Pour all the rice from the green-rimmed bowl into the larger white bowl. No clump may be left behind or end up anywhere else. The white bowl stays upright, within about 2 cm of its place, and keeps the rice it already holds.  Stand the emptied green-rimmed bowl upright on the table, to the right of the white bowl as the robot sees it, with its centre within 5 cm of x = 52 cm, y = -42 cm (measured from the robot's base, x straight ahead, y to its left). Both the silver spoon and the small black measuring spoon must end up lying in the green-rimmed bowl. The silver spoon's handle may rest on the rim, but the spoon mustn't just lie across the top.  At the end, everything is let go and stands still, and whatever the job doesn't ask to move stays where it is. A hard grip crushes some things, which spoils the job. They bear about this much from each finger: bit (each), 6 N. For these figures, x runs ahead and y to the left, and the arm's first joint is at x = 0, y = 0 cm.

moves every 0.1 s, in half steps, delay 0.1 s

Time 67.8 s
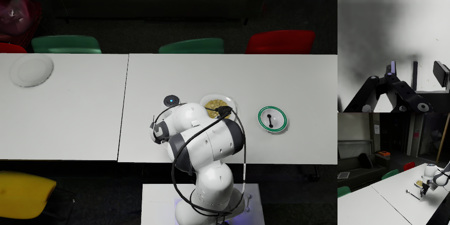C563 R509825388500600502400500499060e533674315

R482572566496502499500
R485584548494502498500
R488576533
R489564526
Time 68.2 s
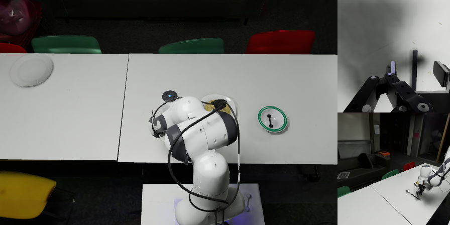C563 R507832395500600500400500500060e531679323

R489550522
R492538519
R491528516
R491522516
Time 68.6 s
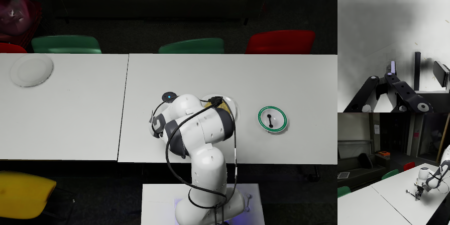C563 R507837396500600499400500499060e530683328

R491518516
R492516514
R491516513502502501460
R491516513502502501460
